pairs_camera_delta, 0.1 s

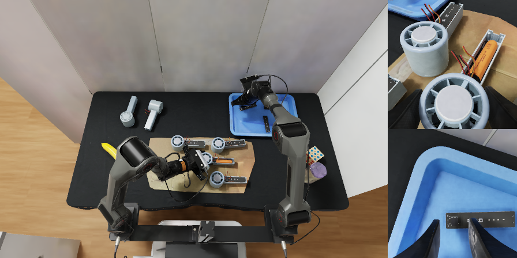R 242 -127 1141, -11 16 98, 94 -30 15, 25. L 54 130 1019, 75 -12 65, 47 78 -41, 59. Camera 1013, 0 -46 -89

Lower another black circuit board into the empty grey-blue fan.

R: position x=+2 y=+6 z=+3 rotation rx=-1.3 ry=+0.5 rz=+0.2 grip=-1 | L: position x=-1 y=+2 z=+1 rotation rx=-0.5 ry=-0.7 rz=+0.7 grip=-41
